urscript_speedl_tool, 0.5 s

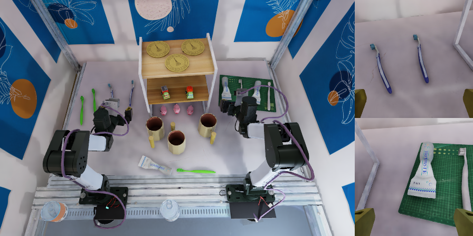R 259 861 587, -16 45 88, 99 13 11, 77. L -295 858 549, 10 35 93, 99 5 -12, 93. Camera 960, -1 87 50, 100 1 0

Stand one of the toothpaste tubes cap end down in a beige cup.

speedl(in_tool([0.020, -0.004, 0.063, -0.20, -0.12, -0.04]), a=5) # right
rq_move(47) # right
speedl(in_tool([0.000, 0.000, 0.000, 0.00, 0.00, 0.00]), a=5) # left
rq_move(0) # left
